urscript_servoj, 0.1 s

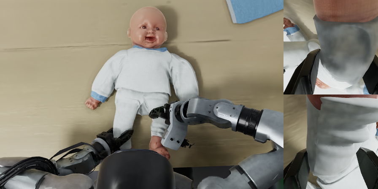R joints -88 -73 90 -33 -2 -11 42, 174 -45 100, -9 48 -87, 34 84 42, 55. L joints -37 80 -105 -45 95 32 -22, 138 63 34, 49 -58 -65, 13 79 -60, 49. Camera 149 2 861, 12 1 -99, 0 -100 -1
servoj([-1.5375, -1.2803, 1.5692, -0.5775, -0.0430, -0.1919, 0.7319]) # right
rq_move(84) # right
servoj([-0.6542, 1.3943, -1.8402, -0.7840, 1.6591, 0.5544, -0.3901]) # left
rq_move(103) # left

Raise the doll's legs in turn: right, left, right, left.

servoj([-1.3725, -1.3276, 1.6652, -0.8518, -0.5003, 0.1362, 0.5958]) # right
rq_move(210) # right
servoj([-0.6531, 1.3943, -1.8405, -0.7816, 1.6591, 0.5568, -0.3874]) # left
rq_move(233) # left
